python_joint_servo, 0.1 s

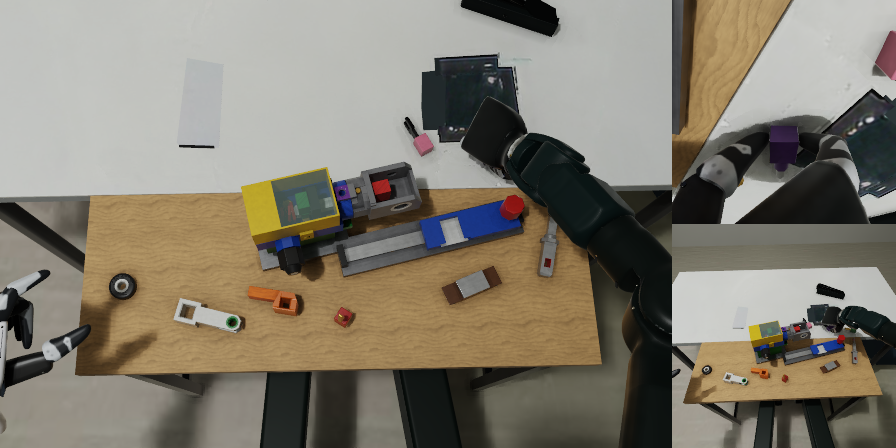R joints -70 -32 82 46 -41 -10 9, 601 -186 7, 18 -18 -97, 80 60 4, 20, tips 7 75 187, 23 117 185, 7 87 132, -14 98 127, -34 112 121. L joints 12 38 26 -21 0 -18 -4, 324 350 228, 57 -82 0, 70 48 53, 68, tips 8 85 192, -3 153 195, 15 94 146, 37 102 140, 57 114 131. Camera 180 39 1017, 29 0 -96, 1 -100 0
right.servo_j([-1.223, -0.560, 1.432, 0.805, -0.717, -0.173, 0.160])
right.gripper.move(0.020)
right.move_thumb(0.007, 0.075, 0.187)
right.move_index(0.023, 0.117, 0.185)
right.move_middle(0.007, 0.087, 0.132)
right.move_ring(-0.014, 0.098, 0.127)
right.move_little(-0.034, 0.112, 0.121)
left.servo_j([0.212, 0.659, 0.446, -0.360, -0.002, -0.319, -0.069])
left.gripper.move(0.068)
left.move_thumb(0.008, 0.085, 0.192)
left.move_index(-0.003, 0.153, 0.195)
left.move_middle(0.015, 0.094, 0.146)
left.move_ring(0.037, 0.102, 0.140)
left.move_little(0.057, 0.114, 0.131)

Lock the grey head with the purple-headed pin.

right.servo_j([-1.238, -0.581, 1.425, 0.763, -0.708, -0.169, 0.191])
right.gripper.move(0.000)
left.gripper.move(0.071)
